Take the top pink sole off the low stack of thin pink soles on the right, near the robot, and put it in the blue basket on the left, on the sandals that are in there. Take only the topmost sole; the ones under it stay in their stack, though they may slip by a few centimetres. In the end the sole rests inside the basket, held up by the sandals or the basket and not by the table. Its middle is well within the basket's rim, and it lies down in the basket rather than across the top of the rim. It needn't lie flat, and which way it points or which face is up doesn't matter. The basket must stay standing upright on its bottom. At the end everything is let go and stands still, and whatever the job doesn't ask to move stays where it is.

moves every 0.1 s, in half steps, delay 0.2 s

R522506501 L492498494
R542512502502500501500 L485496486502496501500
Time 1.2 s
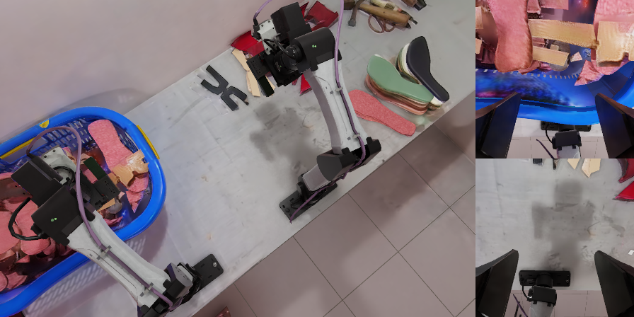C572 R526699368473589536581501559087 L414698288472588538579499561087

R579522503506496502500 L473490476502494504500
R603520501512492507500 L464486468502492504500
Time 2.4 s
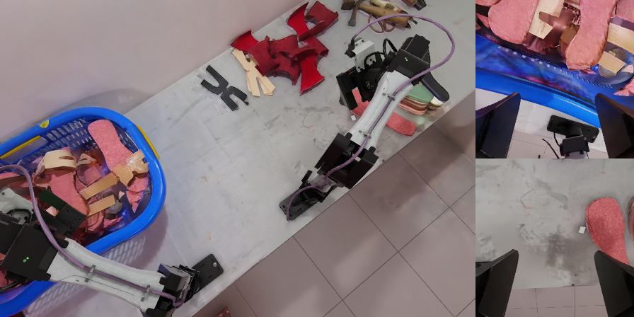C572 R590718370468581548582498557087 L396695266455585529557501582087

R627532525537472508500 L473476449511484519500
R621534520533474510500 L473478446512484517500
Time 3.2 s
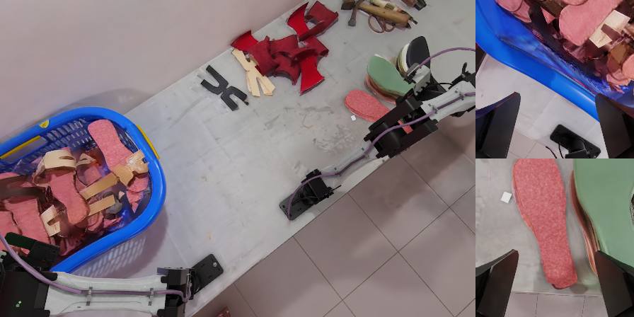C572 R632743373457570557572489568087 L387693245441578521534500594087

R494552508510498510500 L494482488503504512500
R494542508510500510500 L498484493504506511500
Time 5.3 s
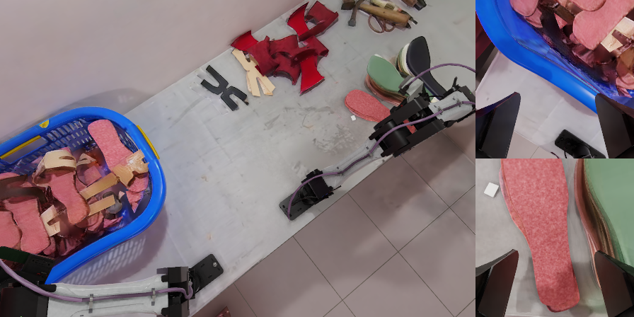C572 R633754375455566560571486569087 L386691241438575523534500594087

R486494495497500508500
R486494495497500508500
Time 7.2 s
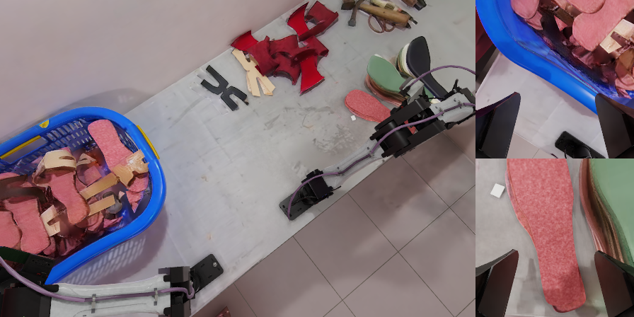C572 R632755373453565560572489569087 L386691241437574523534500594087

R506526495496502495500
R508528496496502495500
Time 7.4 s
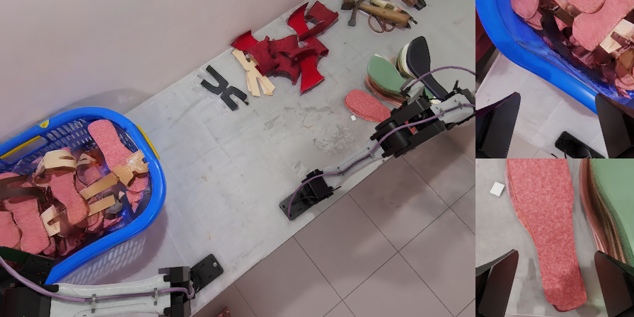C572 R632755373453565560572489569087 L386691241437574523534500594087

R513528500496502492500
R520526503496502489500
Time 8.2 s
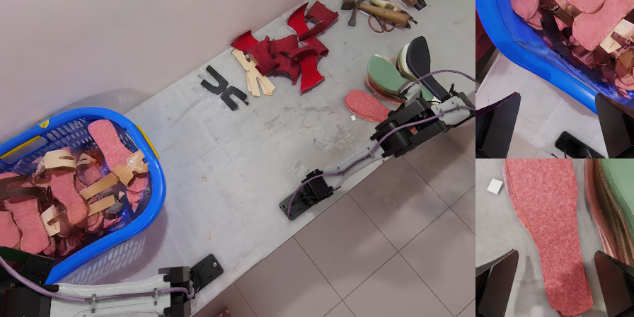C572 R632760373454565560573489568087 L386691241437574523534500594087

R516534499496500492500
R516534499496500492500
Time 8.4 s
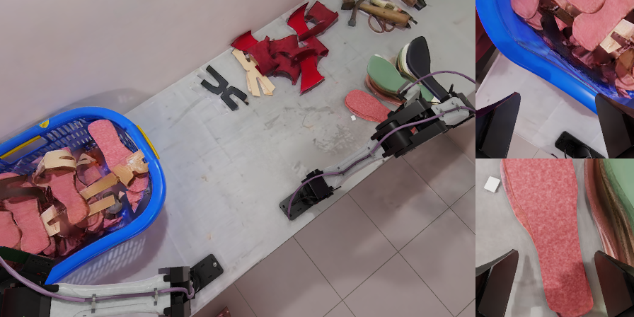C572 R632761373454565560573490568087 L386691241437574523534500594087

R514536501496500492500
R513534500496500492500
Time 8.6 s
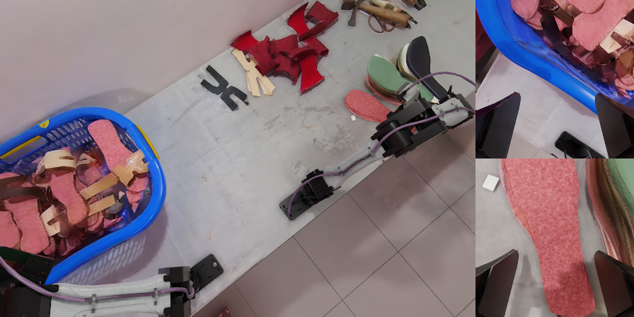C572 R632762373454565560573490568087 L386691241437574523534500594087

R512536501496500492500
R513536503496500492500
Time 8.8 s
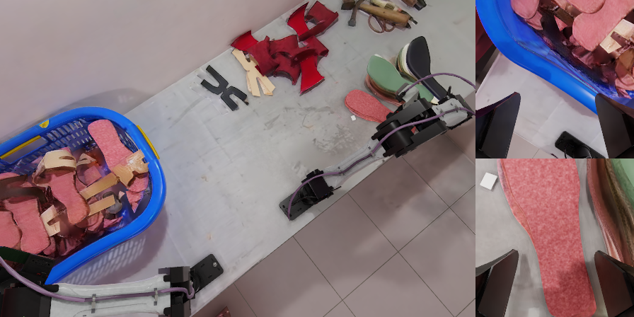C572 R632764373454565560573490568087 L386691241437574523534500594087

R513534503496500492500
R514534501496500492500
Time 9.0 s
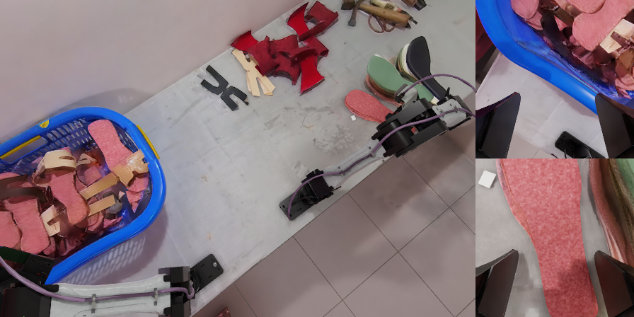C572 R632765373454565560573490568087 L386691241437574523534500594087

R513534500496500492500
R513534500496500492500
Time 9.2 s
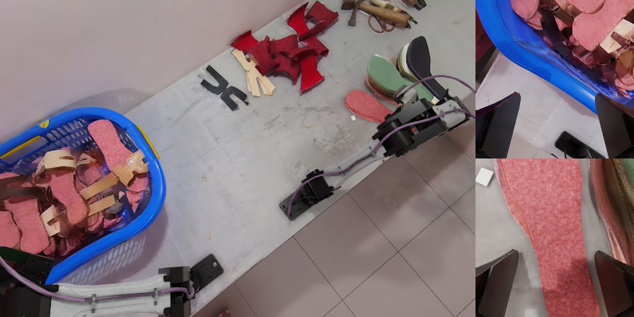C572 R632766373454565560573490568087 L386691241437574523534500594087

R513538500496500492500
R500500500500500500500
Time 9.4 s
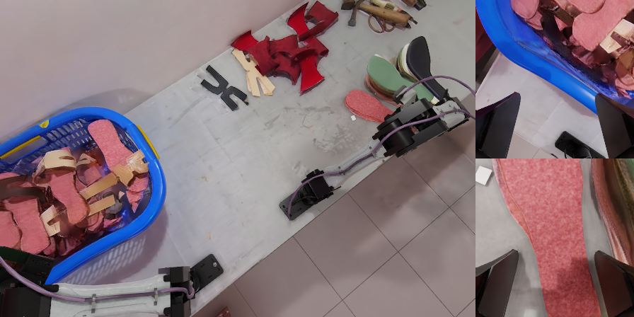C572 R632766373454565560573490567087 L386691241437574523534500594087

hold
R500500500
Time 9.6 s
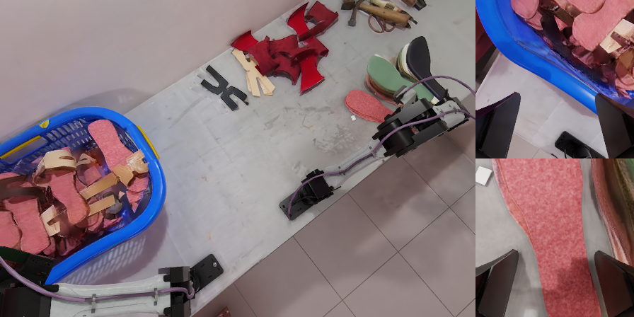C572 R632766373454565560573490567087 L386691241437574523534500594087

hold
R500500503502496497500
R501500506505492494500
R501500506505492494500
R502500504504494495500
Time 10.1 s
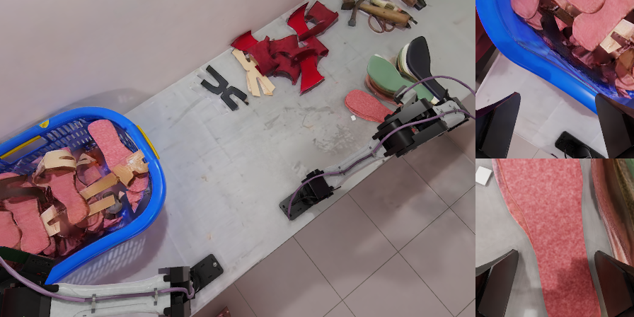C572 R632766373454565560573489568087 L386691241437574523534500594087

R502500504502496494465
R502500504501496496465
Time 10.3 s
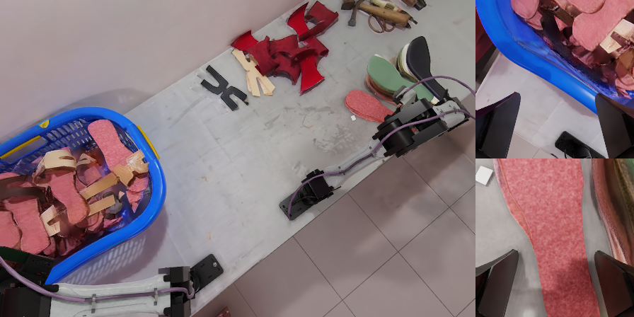C572 R632766373453565560572488569080 L386691241437574523534500594087

R503502502501496496479
R503502502501496496485
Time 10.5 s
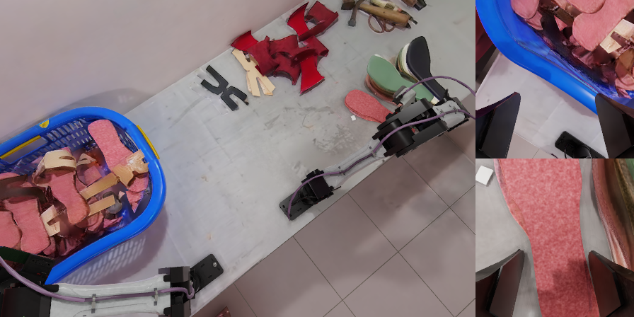C572 R632766373453565560572488569068 L386691241437574523534500594087

R503500502501496496485
R502500504501498496485
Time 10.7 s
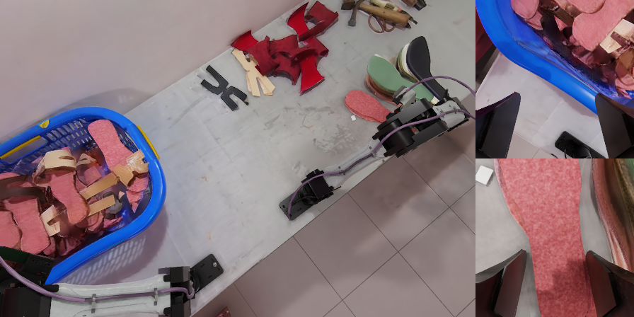C572 R632766373453565560572488569068 L386691241437574523534500594087

R502490501
R498478499
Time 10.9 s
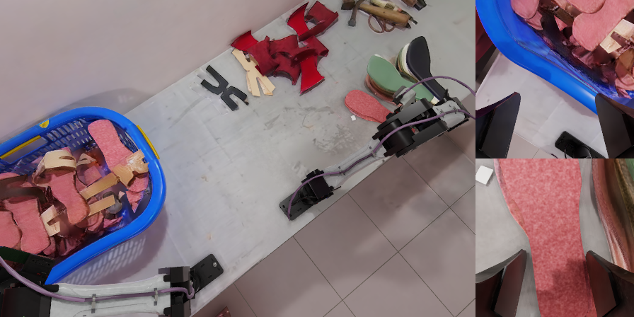C572 R632766373453565560571488569068 L386691241437574523534500594087

R498468496
R498456496
R500458497502498494490
R506460499503498492490
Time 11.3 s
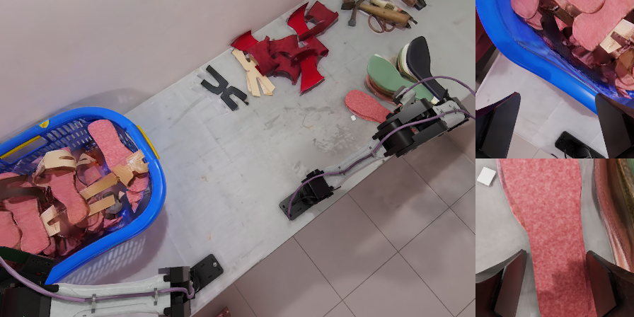C572 R631766373452564560572490569068 L386691241437574523534500594087

R509462502503498490490
R512462504504498488490
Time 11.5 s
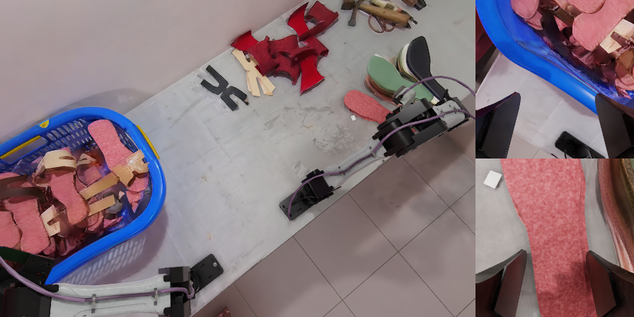C572 R630765372451564559572491569068 L386691241437574523534500594087

R513464503504498488490
R513464503504498488490
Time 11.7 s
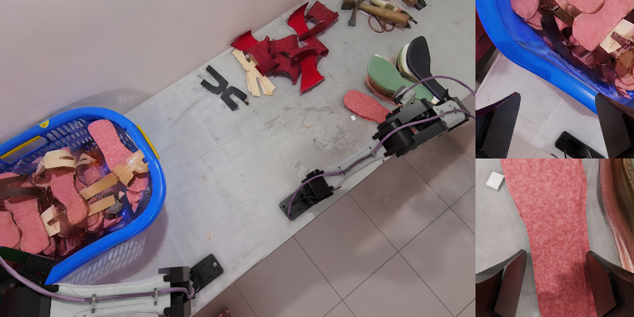C572 R630765372451564559572492569068 L386691241437574523534500594087

R513464503504498488490
R513466503504498488490
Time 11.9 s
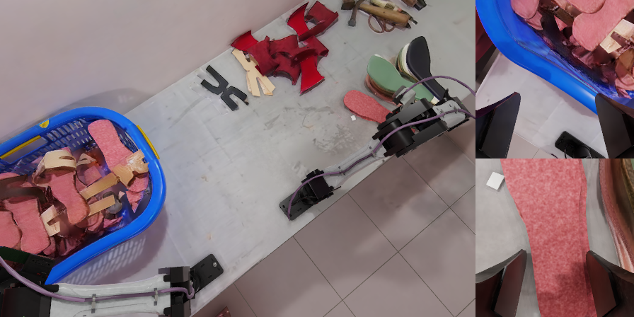C572 R630765372450564559571491569068 L386691241437574523534500594087

R513466503504498488490
R513466503504498488490
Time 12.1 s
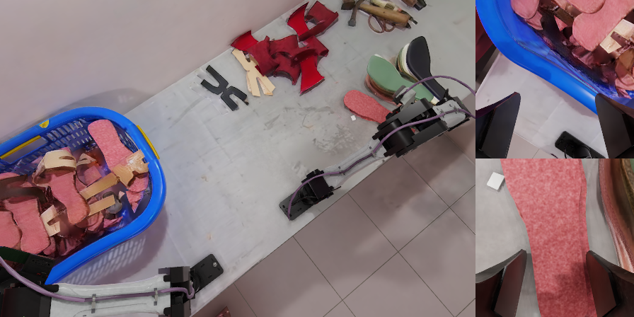C572 R630765372450564559571491569068 L386691241437574523534500594087

R513466503504498488490
R513466503504500488490
R513468503504500488490
R513468503504500488490
R513468503504500488490
R513468503504500488490
R513468503504500488490
R513470503503500490490
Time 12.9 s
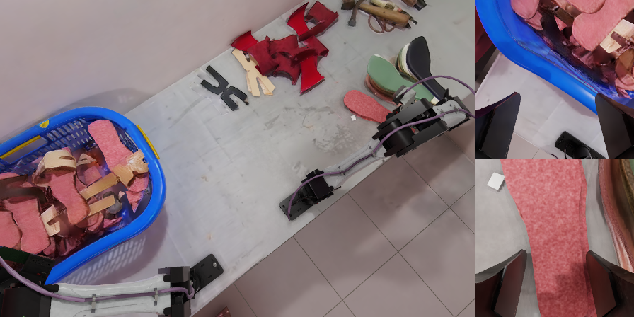C572 R630764372450564559571491570068 L386691241437574523534500594087

R510478503502500491490
R507490500
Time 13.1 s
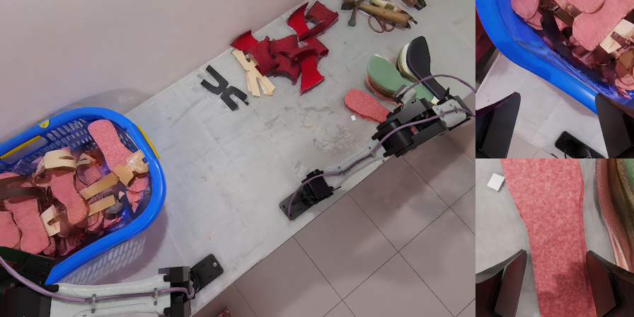C572 R631762372452564560571488570068 L386691241437574523534500594087

R504498498
R503498500
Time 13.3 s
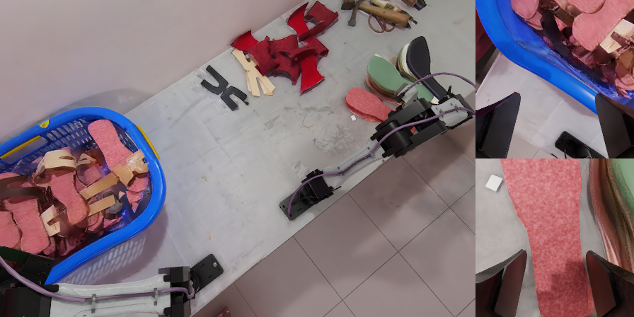C572 R631761373453565560571487569068 L386691241437574523534500594087

R503498500
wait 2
R495480494
R487462487
R461434482
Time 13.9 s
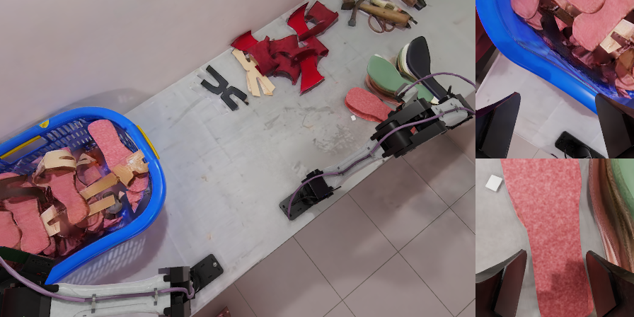C572 R631760373454565560571486569068 L386691241437574523534500594087

R433416476
R396410475496500505490
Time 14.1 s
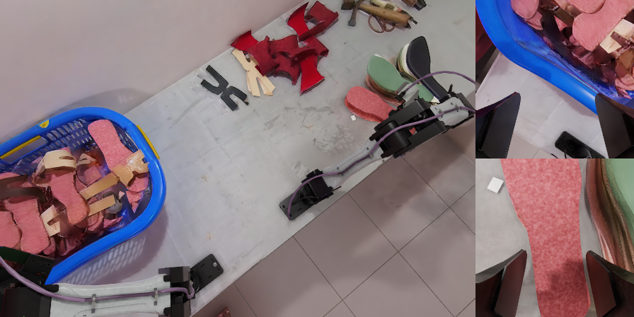C572 R631755373455565561570484569068 L386691241437574523534500594087

R372412479494500508490
R356422487493494512490
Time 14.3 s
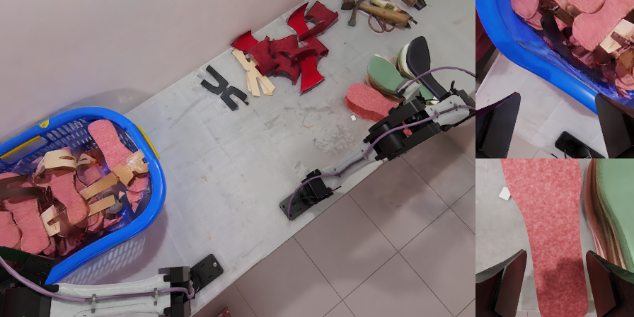C572 R626746370457566562570480569068 L386691241437574523534500594087

R351428494493490515490
R346440493492486517490
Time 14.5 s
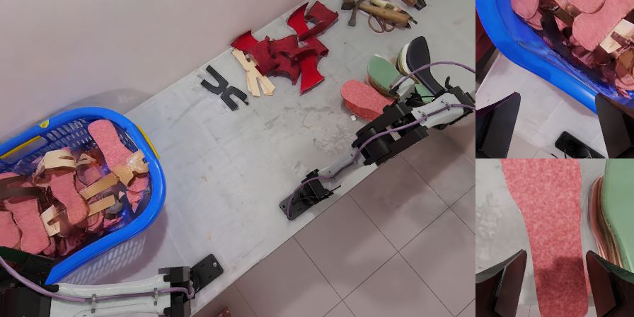C572 R615737369457566562569479570068 L386691241437574523534500594087

R343444490493484520490
R339448492493482520490
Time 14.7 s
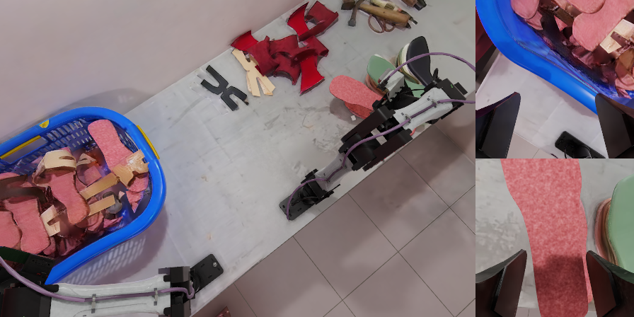C572 R604730369455566560565479573068 L386691241437574523534500594087

R341448493493480522490
R339450492491480521490
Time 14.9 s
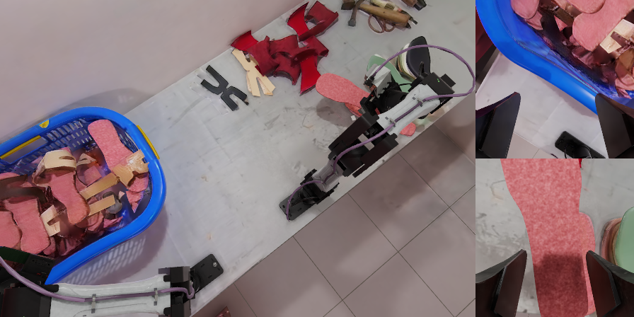C572 R592725369450566556560479577068 L386691241437574523534500594087

R341452493491478521490
R342456492491478521490
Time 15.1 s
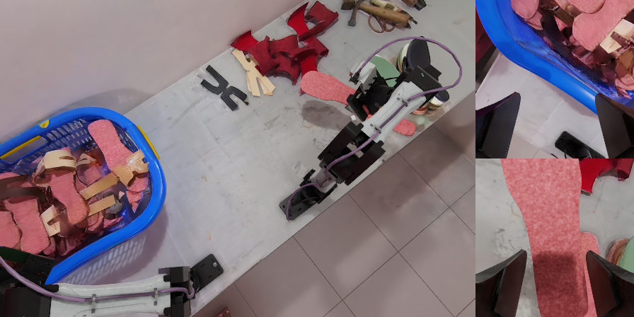C572 R580719369445565553554480582068 L386691241437574523534500594087

R344456493491478521490
R347460488490478520490
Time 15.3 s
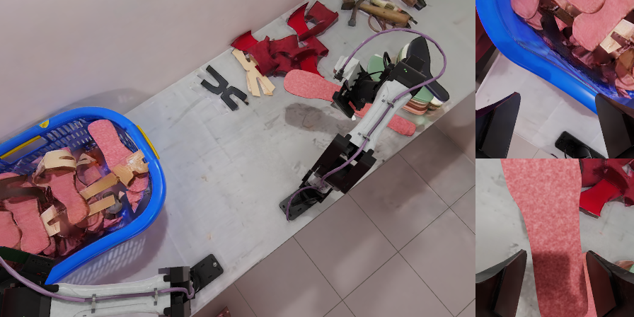C572 R566714368440564547547480586068 L386691241437574523534500594087

R351460491491476518490
R356460490496476515490
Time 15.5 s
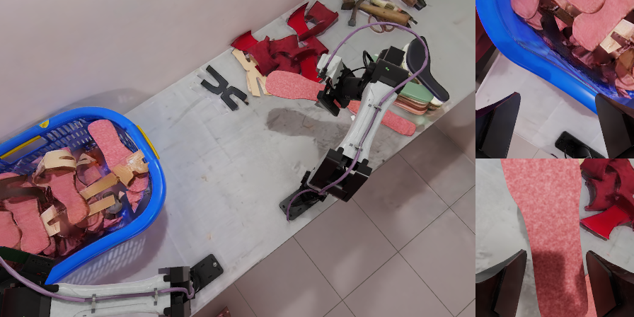C572 R549710364431563537537486592068 L386691241437574523534500594087

R356458493502478514490
R359458490506478512490
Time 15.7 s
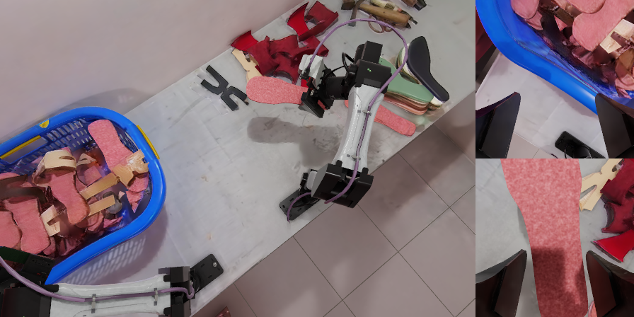C572 R540708362427562530530490595068 L386691241437574523534500594087

R361462487507480510490
R364472483505482509490
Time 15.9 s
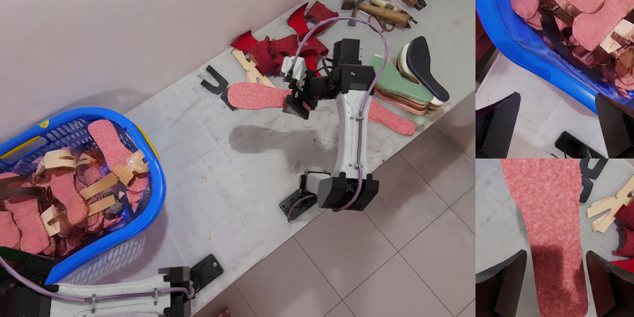C572 R527704357422559522520490598068 L386691241437574523534500594087

R362478482505482509490
R362484477507484508490
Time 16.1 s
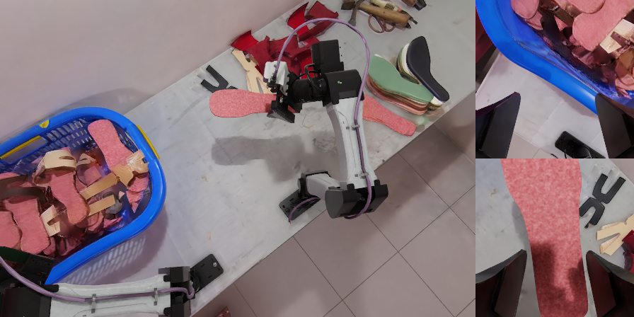C572 R516701351419557513509490599068 L386691241437574523534500594087

R358486474508486509490
R355488469510488510490
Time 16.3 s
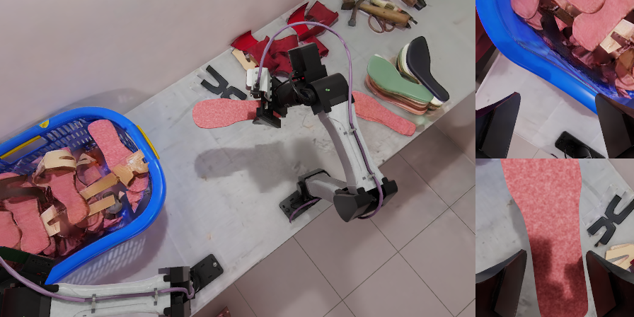C572 R503700343418557502497492600068 L386691241437574523534500594087

R353488468510488513490
R346492467510490513490
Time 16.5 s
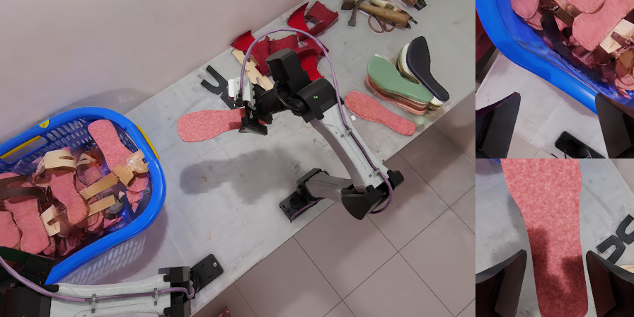C572 R495699337417556496490491599068 L386691241437574523534500594087

R339496467507490513490
R333494462509492515490
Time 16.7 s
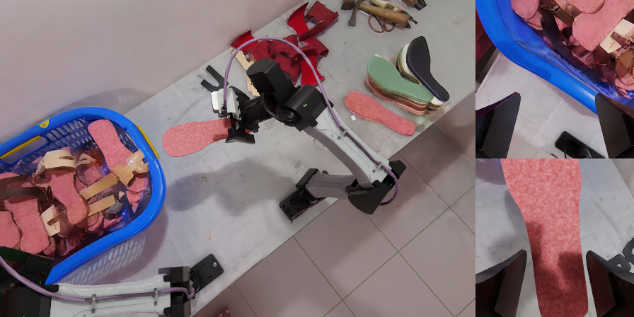C572 R486699330418556489481491598068 L386691241437574523534500594087

R328482461510494520490
R322468459512494524490
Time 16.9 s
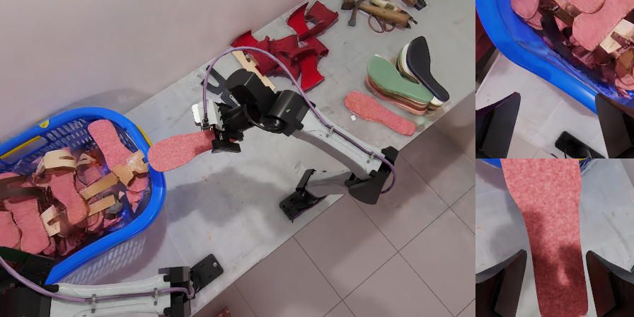C572 R476702324420558483474493596068 L386691241437574523534500594087

R316462457512496527490
R312466456510498526490
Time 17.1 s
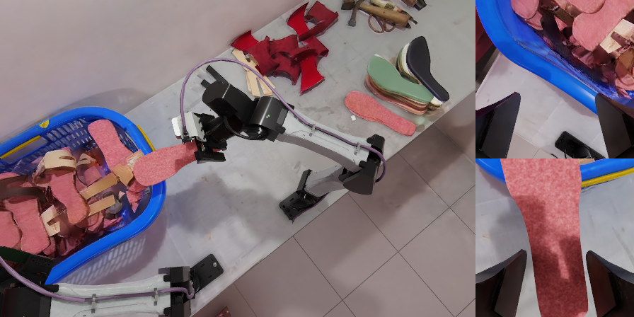C572 R466703317421558478468492595068 L386691241437574523534500594087

R310472455507502523490
R309476459506508522490
